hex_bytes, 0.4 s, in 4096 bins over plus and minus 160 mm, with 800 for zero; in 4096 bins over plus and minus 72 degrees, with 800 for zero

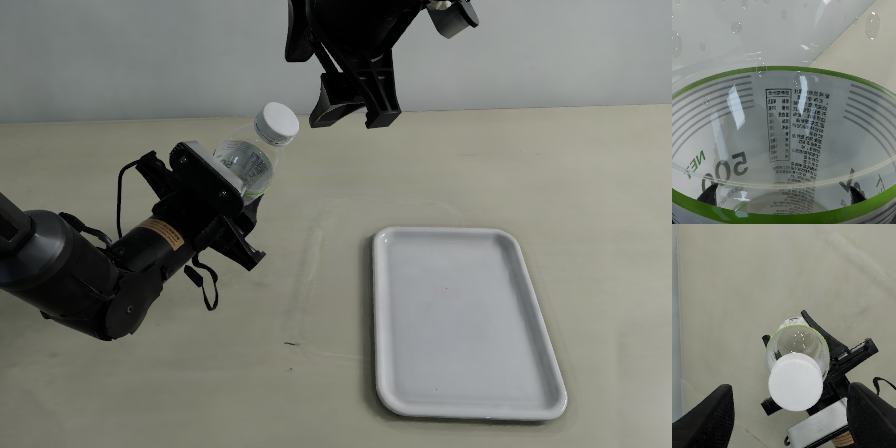R -20 199 374, -41 84 35, 33 49 -81, 63. L -121 358 427, 35 20 92, 72 57 -40, 55. Camera 470, 0 71 71, 100 0 0

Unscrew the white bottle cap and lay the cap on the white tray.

76E82492B7A26BE80261B800800800800800800D61
